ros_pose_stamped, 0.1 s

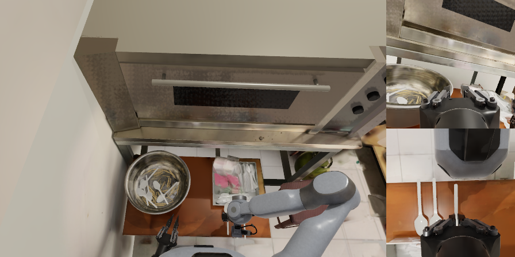R 263 -151 49, 5 3 -100, 1 100 3, 6. L 247 104 189, 94 -31 -12, -27 -92 28, 24. Camera 59 50 1316, 50 -1 -87, 1 -100 2
right_pose: {position: {x: 0.2627, y: -0.1506, z: 0.0493}, orientation: {x: 0.008, y: 1.000, z: 0.013, w: 0.026}}
right_gripper: {position: 0.0060}
left_pose: {position: {x: 0.2471, y: 0.1044, z: 0.1885}, orientation: {x: 0.747, y: -0.013, z: 0.635, w: 0.198}}
left_gripper: {position: 0.0238}

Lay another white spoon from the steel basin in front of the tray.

right_pose: {position: {x: 0.2532, y: -0.1604, z: 0.0390}, orientation: {x: 0.002, y: 1.000, z: 0.007, w: 0.020}}
right_gripper: {position: 0.0000}
left_pose: {position: {x: 0.2473, y: 0.1036, z: 0.1903}, orientation: {x: 0.741, y: -0.069, z: 0.651, w: 0.150}}
left_gripper: {position: 0.0247}
